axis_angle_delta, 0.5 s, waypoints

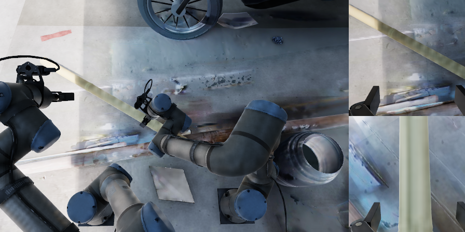R 447 105 155, 17 27 -95, 84 -54 0, 87. L 375 394 531, 48 -1 -88, 0 -100 1, 88. Camera -6 1 1254, 39 -3 -92, -1 -100 3

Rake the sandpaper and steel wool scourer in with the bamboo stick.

right position: 1.5 2.2 -7.8
